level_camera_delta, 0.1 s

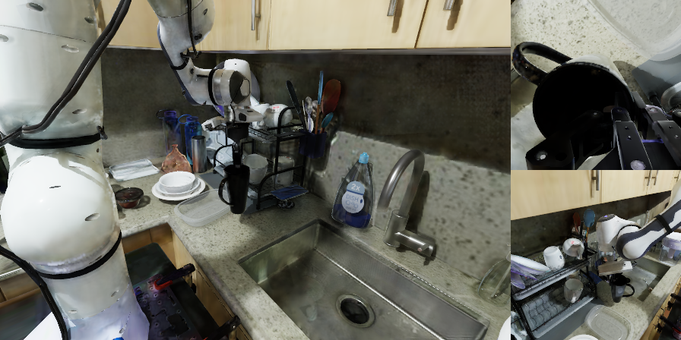R -48 349 775, 2 99 -10, 2 10 99, 7. Camera 705, 1 41 91, 100 -3 0

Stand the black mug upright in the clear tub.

R428488548500523503493
